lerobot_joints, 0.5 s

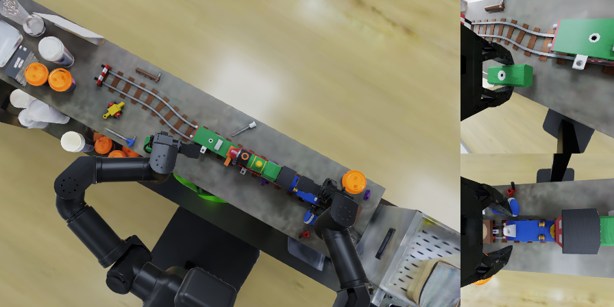R joints -125 -33 132 -94 -46 37 59, 513 -214 70, 0 0 -100, 100 7 0, 81. L joints 49 114 42 -129 16 76 -72, 356 406 44, -10 24 -97, -95 -32 1, 52. Camera 389 102 1438, 6 4 -100, 52 -85 0
{"right_j1.pos": -124.5, "right_j2.pos": -33.4, "right_j3.pos": 131.5, "right_j4.pos": -93.8, "right_j5.pos": -45.8, "right_j6.pos": 37.3, "right_j7.pos": 59.1, "right_grip.pos": 86, "left_j1.pos": 49.3, "left_j2.pos": 113.9, "left_j3.pos": 42.3, "left_j4.pos": -128.7, "left_j5.pos": 16.3, "left_j6.pos": 75.6, "left_j7.pos": -71.9, "left_grip.pos": 55}

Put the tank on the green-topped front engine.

{"right_j1.pos": -124.5, "right_j2.pos": -33.4, "right_j3.pos": 131.5, "right_j4.pos": -93.8, "right_j5.pos": -45.8, "right_j6.pos": 37.3, "right_j7.pos": 59.1, "right_grip.pos": 87, "left_j1.pos": 51.3, "left_j2.pos": 126.8, "left_j3.pos": 52.6, "left_j4.pos": -126.6, "left_j5.pos": 21.7, "left_j6.pos": 76.1, "left_j7.pos": -75.7, "left_grip.pos": 11}
